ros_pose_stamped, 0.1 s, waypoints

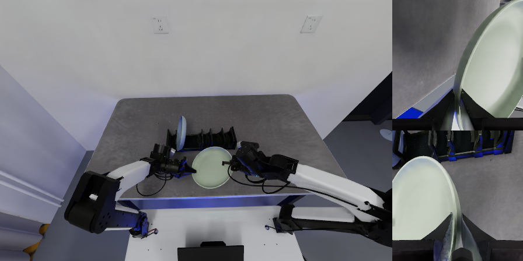R 213 -96 184, 57 30 -76, 3 -94 -34, 7. L 209 73 111, 1 -89 -46, 5 -46 89, 5. Camera -114 59 799, 64 -1 -77, -3 -100 -2
right_pose: {position: {x: 0.2135, y: -0.0959, z: 0.1839}, orientation: {x: -0.939, y: 0.036, z: -0.298, w: 0.169}}
right_gripper: {position: 0.0067}
left_pose: {position: {x: 0.2090, y: 0.0727, z: 0.1106}, orientation: {x: 0.855, y: 0.023, z: -0.008, w: 0.518}}
left_gripper: {position: 0.0054}

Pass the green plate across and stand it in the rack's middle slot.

right_pose: {position: {x: 0.2127, y: -0.0952, z: 0.1837}, orientation: {x: -0.940, y: 0.033, z: -0.294, w: 0.170}}
right_gripper: {position: 0.0000}
left_pose: {position: {x: 0.2090, y: 0.0720, z: 0.1108}, orientation: {x: 0.856, y: 0.025, z: -0.007, w: 0.516}}
left_gripper: {position: 0.0261}
